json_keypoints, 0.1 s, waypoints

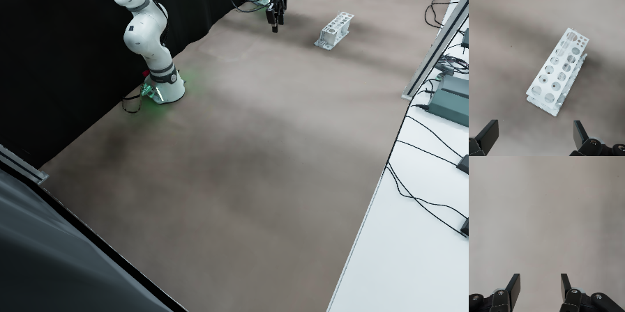R 421 -226 304, 12 3 -99, 7 -100 -3, 52. L 541 447 228, 5 -48 -88, -92 -36 15, 88. Camera 859 -1134 859, -36 44 -83, 83 55 -7
{"right": {"points": [406.0, -229.8, 423.3, 418.5, -189.8, 305.2, 423.4, -261.5, 303.3]}, "left": {"points": [535.6, 504.5, 333.2, 491.3, 427.8, 235.7, 590.9, 467.0, 219.8]}}

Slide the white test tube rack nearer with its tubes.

{"right": {"points": [365.2, -187.6, 405.0, 385.7, -150.0, 287.3, 389.4, -222.0, 287.0]}, "left": {"points": [547.7, 495.8, 268.9, 493.6, 419.8, 176.1, 600.9, 430.3, 167.9]}}
